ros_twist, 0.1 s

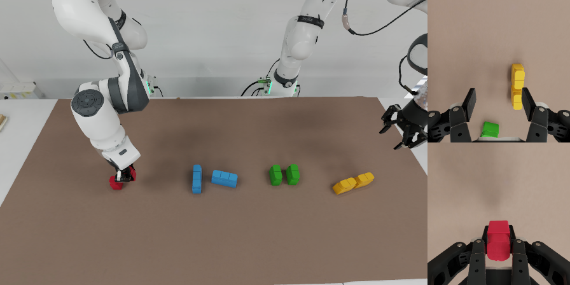R 610 -288 88, -1 1 -100, 100 1 -1, 31. L 556 588 193, 0 0 -100, 97 24 0, 66. Camera 989 -29 791, -59 4 -81, 3 100 2

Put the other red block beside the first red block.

right_twist: {linear: {x: 0.004, y: 0.010, z: -0.026}, angular: {x: 0.00, y: 0.00, z: -0.03}}
right_gripper: {position: 0.000}
left_twist: {linear: {x: 0.000, y: 0.000, z: 0.000}, angular: {x: 0.00, y: 0.00, z: 0.00}}
left_gripper: {position: 0.066}
